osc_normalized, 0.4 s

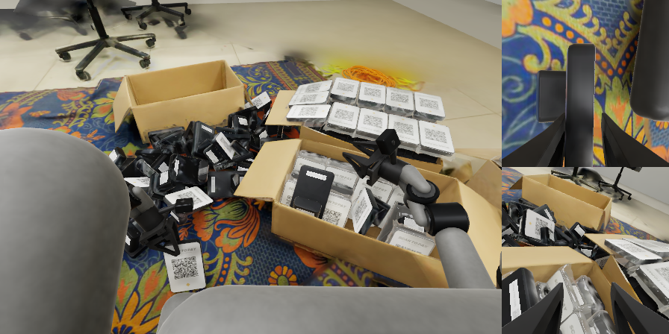R 551 -206 302, 76 63 -14, 64 -70 31, 41. L 358 249 120, -34 -51 -79, -87 -16 47, 29. Base. Camera 64 61 738, 69 0 -72, 1 -100 2

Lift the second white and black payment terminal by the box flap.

[0.000, 0.000, 0.000, 0.000, 0.000, 0.000, 0.05, 0.008, -0.002, 0.009, -0.003, 0.001, -0.006, -0.43, 0.000, 0.000, 0.000]
